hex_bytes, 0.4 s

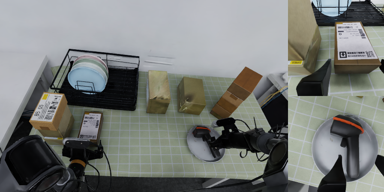R 396 686 305, -10 93 36, 96 0 28, 69. L -165 717 287, 1 52 85, 100 3 -3, 99. Camera 765, 8 79 61, 99 -11 0

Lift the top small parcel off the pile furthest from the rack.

9998E767C71789695800789F7FB6838018027F8000
